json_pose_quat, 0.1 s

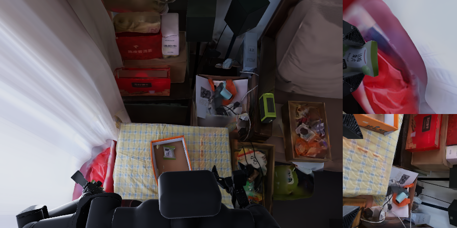R 268 -225 166, 81 14 -58, 18 -98 2, 108. L 145 444 -70, 15 26 -95, 79 -62 -4, 48. Camera 36 45 1410, 35 0 -94, 4 -100 1
{"right": {"position": [0.268, -0.225, 0.166], "rotation": [0.032, -0.883, -0.087, -0.459], "gripper": 0.108}, "left": {"position": [0.145, 0.444, -0.070], "rotation": [0.084, -0.890, -0.430, -0.126], "gripper": 0.048}}

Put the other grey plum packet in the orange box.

{"left": {"position": [0.157, 0.426, -0.016], "rotation": [0.077, -0.892, -0.408, -0.179], "gripper": 0.006}}
